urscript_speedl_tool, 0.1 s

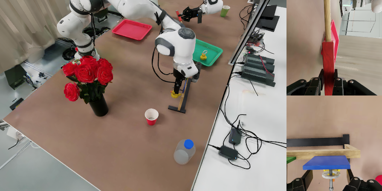R 181 715 574, 5 100 -1, -33 0 -94, 68. L 307 729 1407, -97 23 -1, -23 -97 -8, 21. Camera 865, -2 81 59, 100 3 0

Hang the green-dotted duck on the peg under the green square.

speedl(in_tool([-0.110, -0.067, -0.156, 0.07, -0.06, 0.05]), a=5) # right
rq_move(57) # right
speedl(in_tool([0.000, 0.000, 0.000, 0.00, 0.00, 0.00]), a=5) # left
rq_move(254) # left
